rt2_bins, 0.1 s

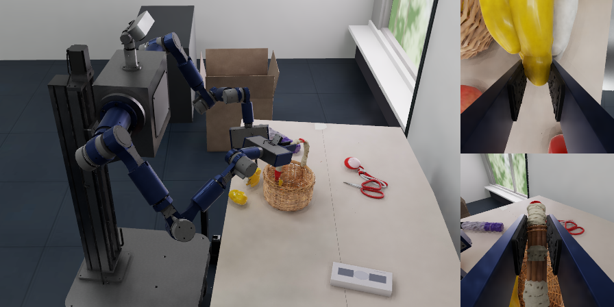R 547 19 252, 61 73 -30, 77 -64 0, 19. L 410 145 54, 14 -31 -94, -99 -4 -14, 22. Camera 504 -1558 1290, -9 82 -56, 99 11 0

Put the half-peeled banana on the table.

0 128 128 128 128 128 128 255 128 128 127 128 129 128 125
